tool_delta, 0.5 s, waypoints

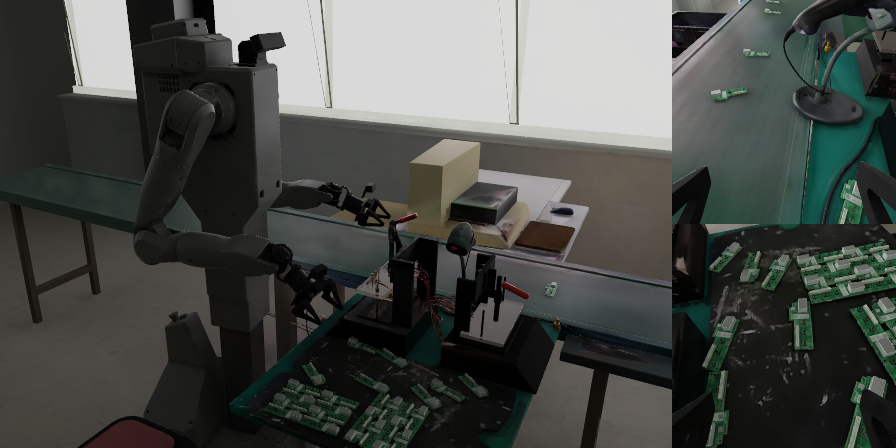R -20 780 1428, 68 55 -49, -64 11 -76, 89. L 170 702 1969, 88 35 -32, -34 1 -94, 89. Camera 931, 0 34 94, 100 0 0

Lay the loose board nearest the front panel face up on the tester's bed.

R462577557465465525499 L502499500
